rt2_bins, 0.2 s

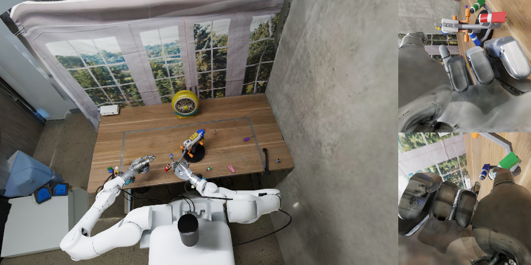R 389 65 162, 82 5 -56, -35 -75 -57, 29, tips -37 -146 238, -35 -184 238, -11 -149 138, 8 -150 135, 27 -154 126. L 414 226 222, 8 -97 22, 66 -11 -74, 26, tips -53 149 232, -51 183 232, -27 152 133, -6 155 129, 17 164 122. Camera -182 -35 1406, 55 -3 -84, -7 -100 -1

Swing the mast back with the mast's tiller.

0 130 115 131 138 135 126 169 128 128 128 128 128 128 128 128 128 128 128 128 128 128 128 128 128 128 128 128 128 179 128 128 128 128 128 128 128 128 128 128 128 128 128 128 128
